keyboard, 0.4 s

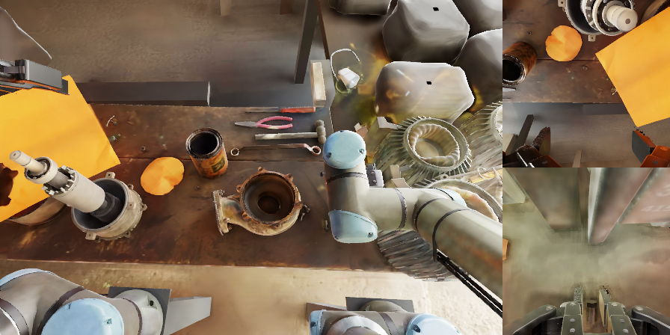R 232 732 234, 24 97 -2, -4 -1 -100, 21. L -368 338 315, -1 88 48, -100 -3 4, 87. Camera 755, -3 90 43, 100 3 0

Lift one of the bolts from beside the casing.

R> f4 x21
